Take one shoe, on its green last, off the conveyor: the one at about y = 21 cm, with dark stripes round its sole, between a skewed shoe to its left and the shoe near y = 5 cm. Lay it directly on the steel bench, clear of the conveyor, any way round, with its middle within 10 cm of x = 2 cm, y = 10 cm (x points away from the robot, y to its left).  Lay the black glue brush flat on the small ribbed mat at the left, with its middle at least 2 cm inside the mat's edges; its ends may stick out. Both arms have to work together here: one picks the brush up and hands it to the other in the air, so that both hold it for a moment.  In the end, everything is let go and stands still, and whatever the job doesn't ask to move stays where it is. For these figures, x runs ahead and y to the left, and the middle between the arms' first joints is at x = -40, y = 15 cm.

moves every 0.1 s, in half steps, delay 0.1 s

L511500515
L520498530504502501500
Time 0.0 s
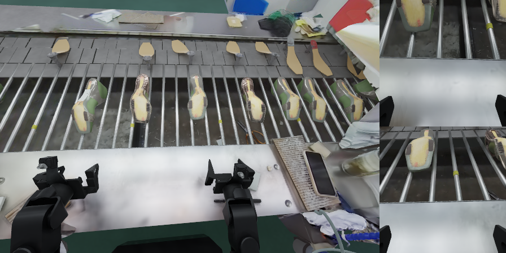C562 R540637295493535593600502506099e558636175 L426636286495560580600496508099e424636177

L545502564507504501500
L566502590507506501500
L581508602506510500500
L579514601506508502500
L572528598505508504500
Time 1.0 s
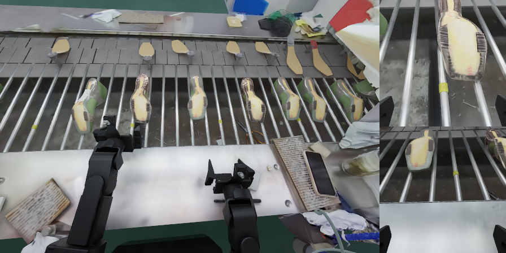C562 R540637294493535593600502506099e558636175 L453641327502546589600497499099e434630209

L544536550499506504500e502468559
L525528532e492474543
L513514516499504507500
L494508508
L493500505
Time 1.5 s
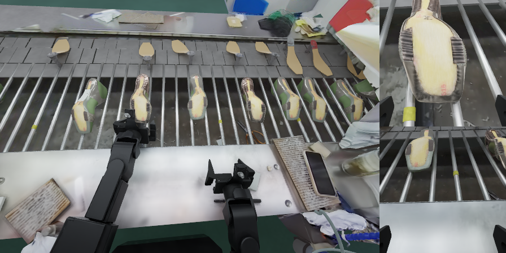C562 R540637294493536593600502506099e558636175 L463647336505546588600498495099e437625219

L493498505
L493498505
L493498505
L493498505
L496498502
hold
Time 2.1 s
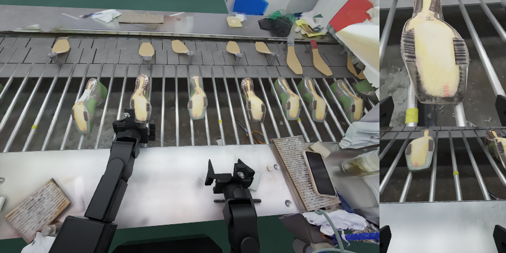C562 R540637294493536593600502506099e559636176 L462647336505546589600499495099e436623221

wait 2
R500484500493496496500 L499510520
R500468503488492492500 L499518538501498498500
R505416512484486484500 L501524545
R504378519477480481500 L505526541
R503354524483476480500 L508524533494498498500
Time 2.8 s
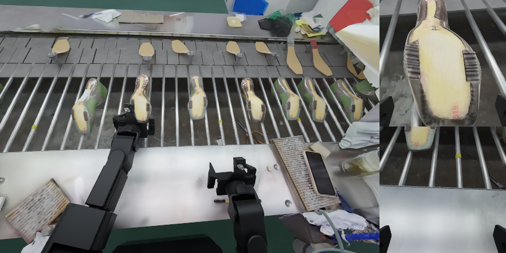C562 R540632293490558581599497515099e565633184 L460649345503544590600501496099e436618228

R506360521484476479500 L507518532494498498500
R514396509486472480500 L505512531e501460545
R520418507490468484500 L507512529e501456545
R539456497490466487500 L505512525496504505500
R548476496495464490500e631414509 L500516521
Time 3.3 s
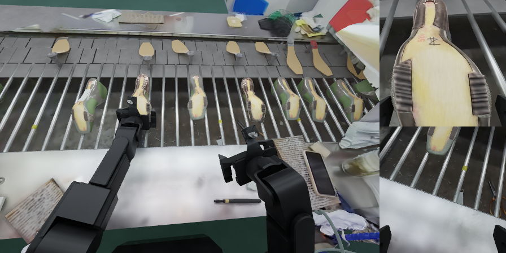C562 R541609294475571566588489546099e583622204 L460650353503545589600499497099e436609238

R564506489496464492492e646402476 L503514515
R577530484496460486492 L508512512
R572546480494460495491 L513508506
R573552478491460498500e577422465 L513508500
R584548482491462495494e568420479 L514506499
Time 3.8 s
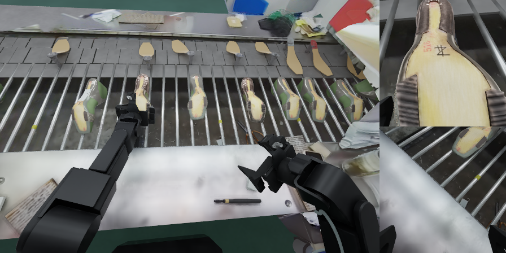C562 R553611289451570552561485578087e608604200 L459652356503546589600501496099e437603244

R584546482492462494500 L514504499
R563552472490464499493 L514502499500500497460
R555552463487464500495 L514500499501500496460
R545554449484462500490 L503502500500498497460
R536556442483464501493 L500502500498500499460
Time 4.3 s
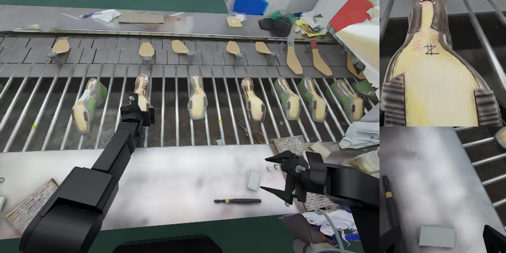C562 R565623277437574523523489597076e617592198 L461652356504546589600499496081e438602245

R525558437482468503491 L498502499500500500460
R519558435480470502495e503490505 L497502500500500500460
R514546452484480500495e513472506 L498480496e486514488
R513528472490488499500 L499460492
R514502493498494499500 L499424486519502506490
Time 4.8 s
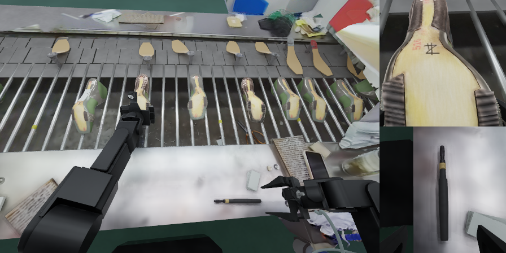C562 R568636262432573497499503600066e619588199 L461651355504551586600497497081e437605242

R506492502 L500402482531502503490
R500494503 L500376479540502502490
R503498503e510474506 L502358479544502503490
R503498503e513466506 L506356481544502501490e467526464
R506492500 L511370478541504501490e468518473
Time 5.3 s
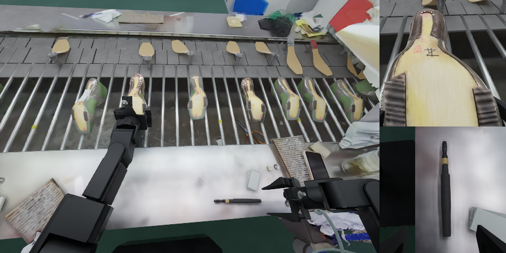C562 R569636262432573496499504600066e621584200 L459637348502534594600498499072e432616231

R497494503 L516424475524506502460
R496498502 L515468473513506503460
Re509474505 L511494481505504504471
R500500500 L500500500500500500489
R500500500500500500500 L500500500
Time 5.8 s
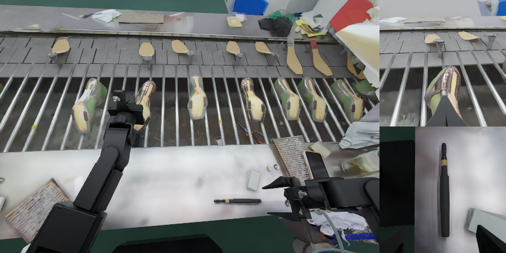C562 R569635262432574496498503600066e622581201 L460622346503519598600498497000e429618228

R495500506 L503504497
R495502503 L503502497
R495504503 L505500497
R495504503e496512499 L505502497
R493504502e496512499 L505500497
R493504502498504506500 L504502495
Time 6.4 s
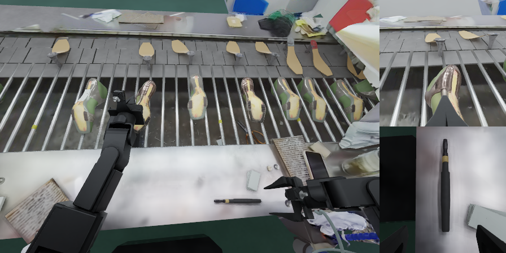C562 R569634263432574497498502600066e622580201 L460623346503520598600498498000e429618228

R500508497 L505500497
R502506494 L504498498
L503496500
hold
hold
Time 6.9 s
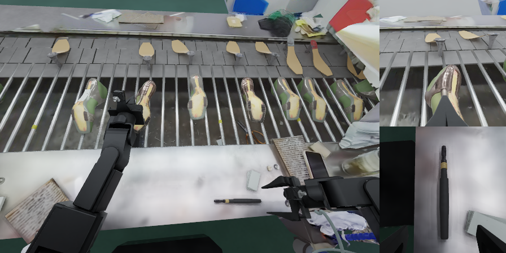C562 R567634263431572497498502600066e622581201 L460623346503520598600498498000e429618228

hold
L502500488495500506515
L500502479491500511515
L499504455485504524540
L492520435476504532540
L491520430474504533540
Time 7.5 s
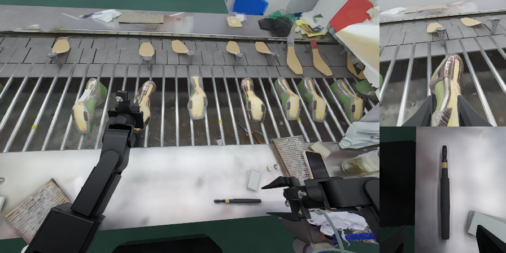C562 R567634263431572497498503600066e622581201 L459625338500534594599511496042e426619226

L497516435474502533540
L504520451477504533540
L504534461477506530530
L499548473475504529514
L494546485480502527505
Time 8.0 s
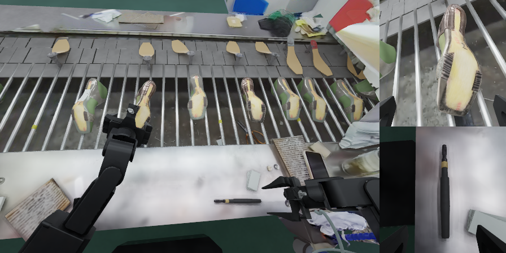C562 R567634263431572497498503600066e622581201 L459633326489554584593536489098e420619224

L498538493486500520500
L493530499490500515500
L495512503495500509500
L495502506
L495502506
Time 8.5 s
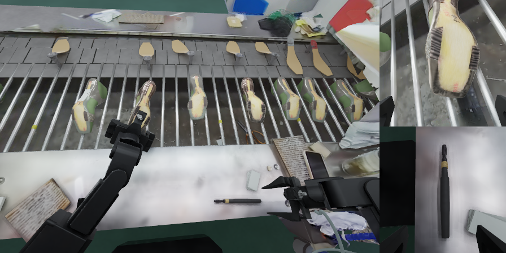C562 R567634263431572497498503600066e622581201 L459638324485559579589543485098e419618224

L493504505
L496504505
L497502503
hold
hold
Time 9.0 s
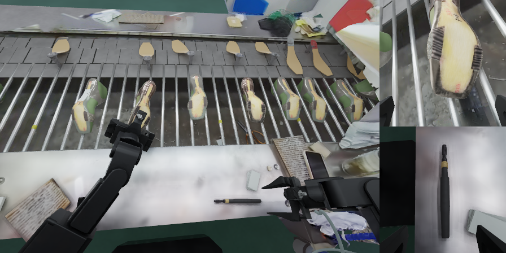C562 R567634263431572497498503600066e622581201 L458639325484559579588544485098e420618225

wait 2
L499506520503500500500
L499512541507500498500
L499522541
L504526532
L502530525
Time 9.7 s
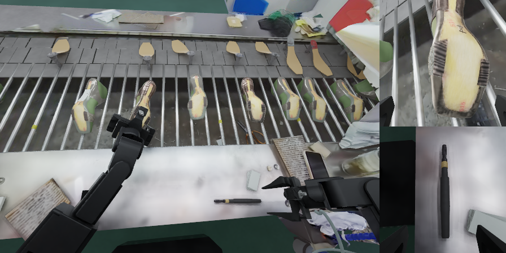C562 R567634263431572497498503600066e622581201 L459641332484555582587546485098e422616229

L499530523
L500528521
L502526520
L503518521
L502516520
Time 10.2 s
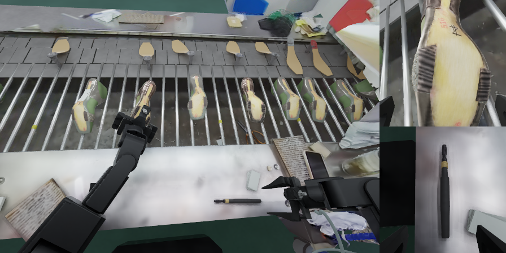C562 R567634263431572497498503600066e622581201 L459647337484556581587547485098e426614233

L503512521
L503512518
L504512519
L506512518
L506512518
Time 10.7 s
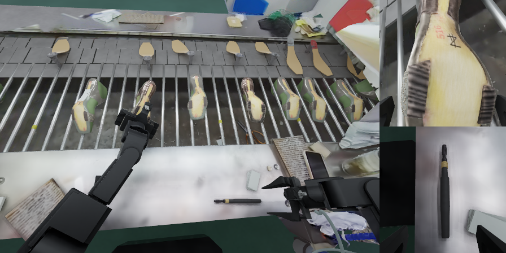C562 R567634263431572497498503600066e622581201 L459649342484556582587547485098e429611236

L504512517
L502508510
L503506503
L503504500
L504502501500498494500e499492507
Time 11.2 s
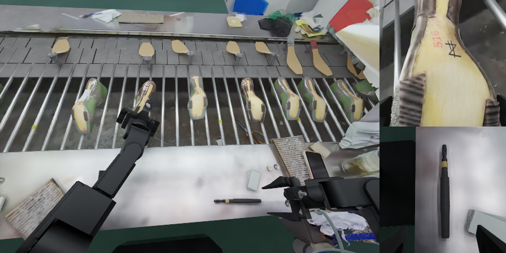C562 R567634263431572497498503600066e622581201 L460651344483556581587547486098e432608239

L506500502500498494460e499492507
L503496503502502501460
L500500500501500498460
L497502497500498497460
L498502499500498497460
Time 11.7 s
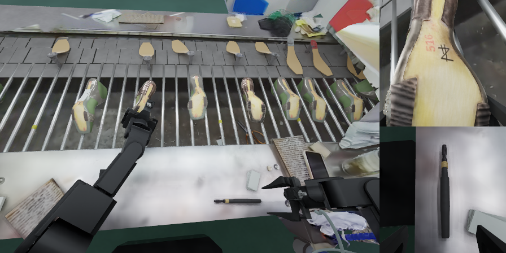C562 R567634263431572497498503600066e622581201 L461650345485557581588545485073e432607240

L498502499501498498460
hold
hold
hold
hold
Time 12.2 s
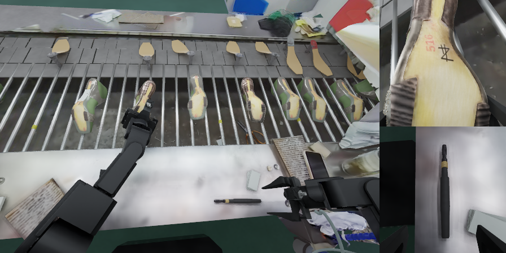C562 R567634263431572497498503600066e622581201 L461650345485556581589544486073e432608239

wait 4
L498478496
L496456492501500498490
L498432490514506486490
L505422488525512474490
L516410484534514463490
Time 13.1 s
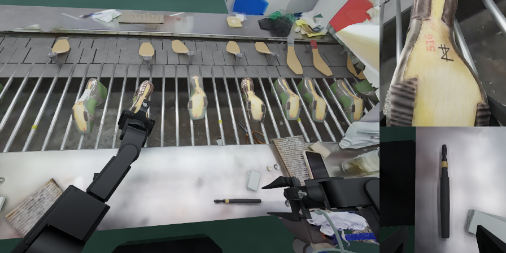C562 R567634263431572497498503600066e622581201 L459648341487557581590540486073e427610236

L523396485541514458490
L523390482541514458490
L515396479538514459490
L511402481537512463490
L507404482534510466490
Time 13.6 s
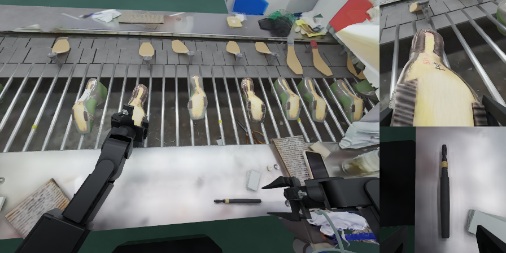C562 R567634263431572497498503600066e622581201 L461633335513533593598510483071e419619223

L508420488526508475490
L506442490519506484460
L502480494506504492460
L498498493500500497476
L500500500500500500493
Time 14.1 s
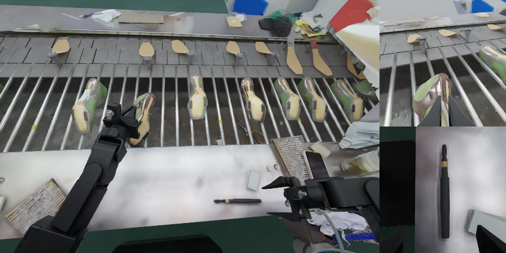C562 R567634263431572497498503600066e622581201 L462622334520518596598500479000e417621219

L500500500
hold
hold
hold
L499504502492496501514
L499506504484492500509
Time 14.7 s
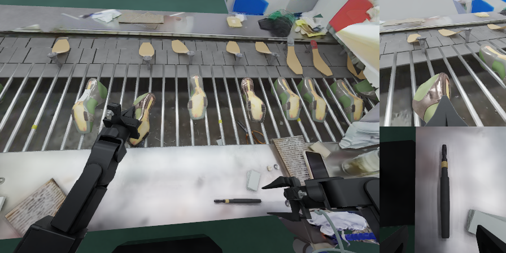C562 R567634263431572497498503600066e622581201 L461623334519522596598500481001e418621220

L508498509474490499524
L518496513464486499516
L523480522466484497529
L522482524464484496520
L514496520462484499530
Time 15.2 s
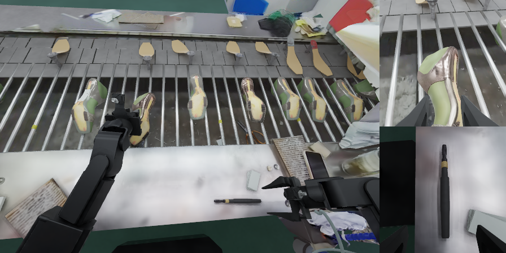C562 R567634263431572497498503600066e622581201 L461627335506553585600496496040e424617227

L512502520460484500521
L513502522459484499530
L516500521459484499521
L513500519462484502527
L511504517465484502517
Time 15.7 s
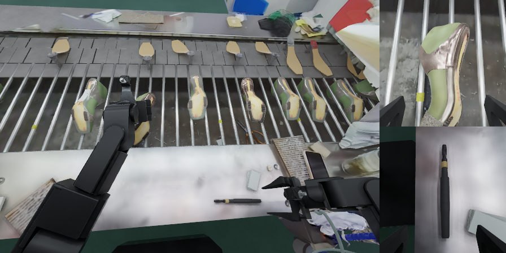C562 R567634263431572497498503600066e622581201 L462629338495581559599497512085e432606241

L510506513473490501515
L509504508483494501507e510456532
L506502502493498499500e501474517
L505496504498504506500
L497494503
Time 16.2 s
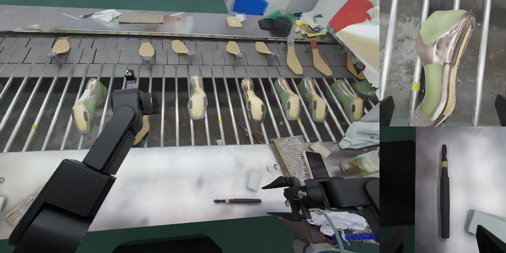C562 R567634263431572497498503600066e622581201 L464631339493588546598498518098e436597248

L496494505
L498492506
L499494504
L499496502
hold
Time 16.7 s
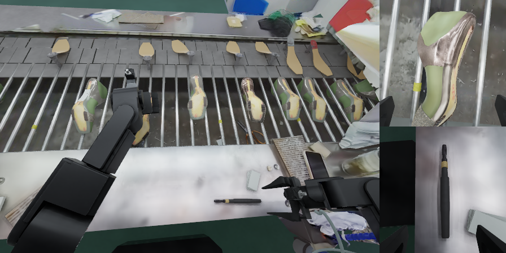C562 R567634263431572497498503600066e622581201 L464630339492588546598499518098e435597248

hold
L490520502501504480495
L480542502500508460495
L462554499498504456490
L461564493495502459494
L490560499495502472495
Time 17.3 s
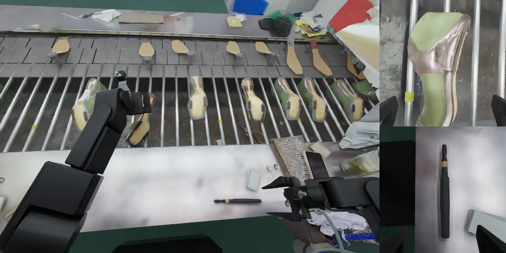C562 R567634263431572497498503600066e622581201 L460636341520586547596473510088e430600246

L499558507494498485500
L512556508495498490500
L518544513495498493500
L531528513495500493500
L531522510497500495500
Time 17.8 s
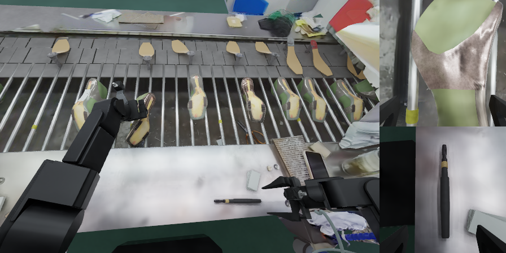C562 R567634263431572497498503600066e622581201 L459648344522586546595469511087e429599246

L521518502497500495500
L517514496495500493500
L515506497498500493500
L517498501
L517496501500498494460
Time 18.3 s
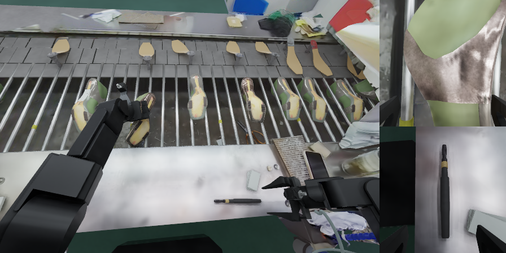C562 R567634263431572497498503600066e622581201 L460651345523586545595470511087e431596249

L518496500500498494460
L518496500500500494460
L507500498500500497460e493496502
L504502498500500497460
L503500500500504506460
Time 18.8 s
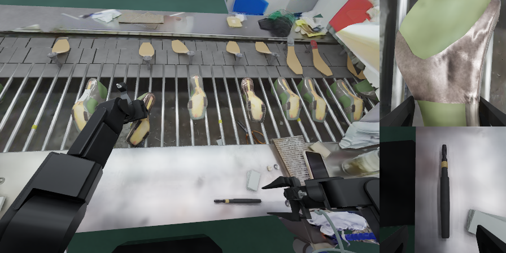C562 R567634263431572497498503600066e622581201 L462650345525585545593466511058e431595249

hold
hold
hold
hold
L501486496
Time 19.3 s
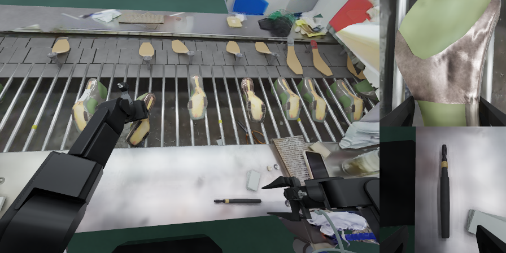C562 R567634263431572497498503600066e622581201 L462650345525586545594467511058e431595249

L502474491
L505458497506502500490
L502446501510502501490
L499440504510500501490
L502434507511502499490
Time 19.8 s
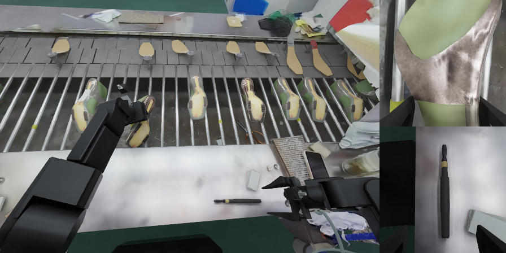C562 R567634263431572497498503600066e622581201 L462648341525588541594468514058e430598247

L502446510511502499490
L498464512510502501490
L497480510507500501490
L494484508506500502490
L494484508506500502490
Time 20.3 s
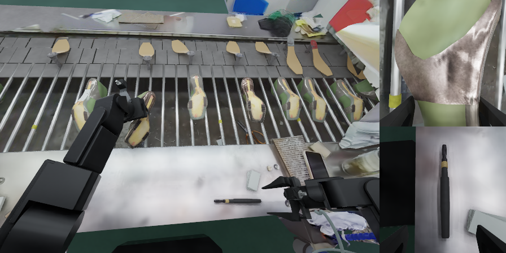C562 R567634263431572497498503600066e622581201 L463643341525587543593467512058e429599246

L496484507507500501490
L498484506
L500488506
L500492503
L500496503
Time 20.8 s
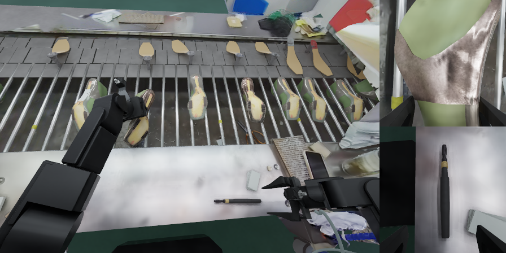C562 R567634263431572497498503600066e622581201 L463641341525586545594467511058e428600245

L500496503
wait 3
R499500502503500500467 L502484491
R500500500500500500467 L504472480
R498500499500498500480 L513456456502506501490
R496498502e508472509 L525448437503512503490
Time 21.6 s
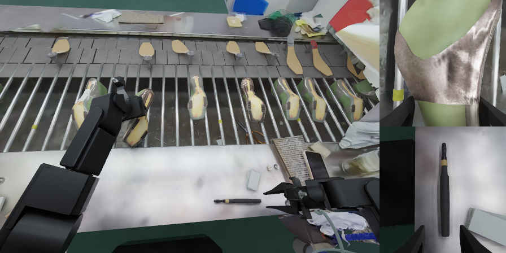C562 R568635263431572497498503600030e622580201 L463637337524587543594468512058e427603243

R497498503e511464512 L547460419507526504490
R508494499501496496500 L563476407508538506490
R498490506 L568490398505542510490
R492496506e507474511 L567496397505542510490e469524466
R481524504503498500500e501486517 L564496397505542510490e465514473
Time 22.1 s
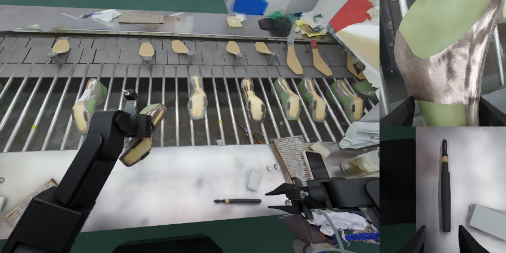C562 R567635264430571498500503600031e623578203 L476632315531587538595474483058e422611233

R487550497501496493500 L562496393504544511490
R480558496 L568498392504544508490
R470558498497500503500 L572498390502544507490
R480552493e491510516 L564504397500540506490e481494497
R489542491e497494516 L556508403500536506490e476486506
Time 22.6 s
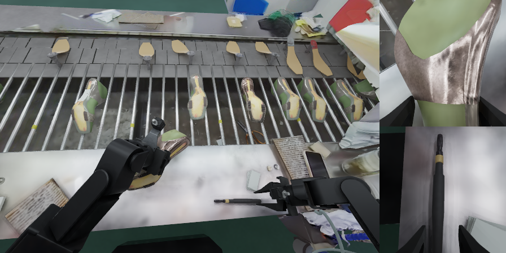C562 R563644265433574498496500600031e621580205 L490631291536589528585481451058e417614229

R505528494 L533520423502526510490
R513508506 L529520444503516503490
R514504509 L519528461500508500490e490496499
R513506506 L512536471496504502490e486488507
R512506505e505478510 L499538483496504505490
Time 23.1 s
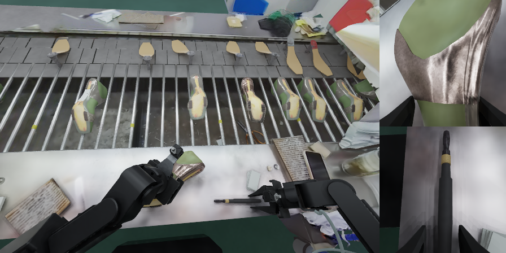C562 R561648263433574495495502600031e621580207 L498636276537590524576485437058e414613229

R512506505e507476511 L496518507
R514504499498500496496 L498514506e491484514
R504504501 L496516505e490478518
L491512508498500506530
L492506509497498503530
